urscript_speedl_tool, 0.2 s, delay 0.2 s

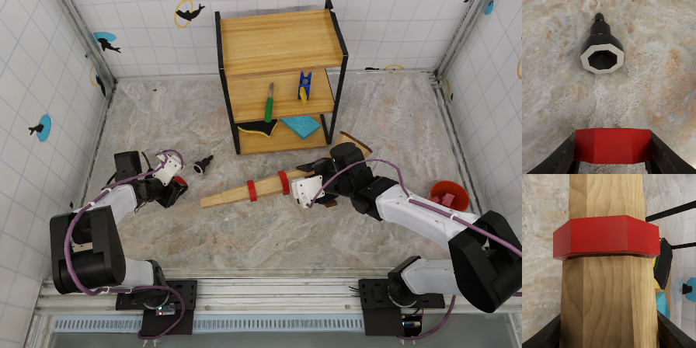R 76 829 454, -63 61 47, -17 -71 69, 54. L -269 900 479, 42 75 52, 77 1 -63, 43. Camera 951, -3 87 49, 100 4 0

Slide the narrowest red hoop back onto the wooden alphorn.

speedl(in_tool([0.000, 0.000, 0.000, 0.00, 0.00, 0.00]), a=5) # right
rq_move(147) # right
speedl(in_tool([0.021, 0.092, -0.080, -0.37, -0.20, 0.47]), a=5) # left
rq_move(157) # left
